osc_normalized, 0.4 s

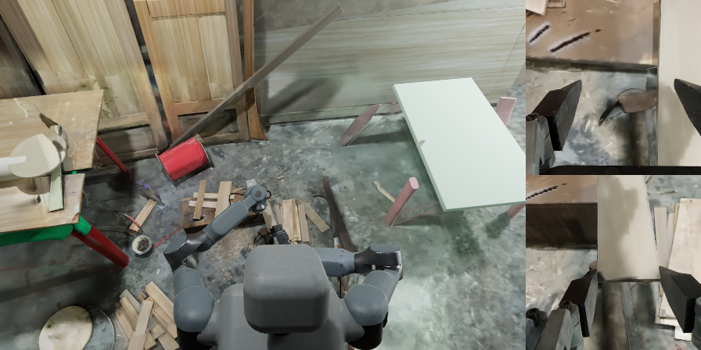R 467 -16 176, 68 18 -71, 26 -96 1, 49. L 572 73 218, 29 4 -96, 25 -97 3, 72. Camera -105 39 1604, 53 -1 -85, -2 -100 -1

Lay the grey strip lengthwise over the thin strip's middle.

[0.006, 0.082, 0.036, 0.006, 0.004, 0.018, 0.88, 0.001, -0.114, -0.020, -0.008, 0.088, 0.044, -0.40]
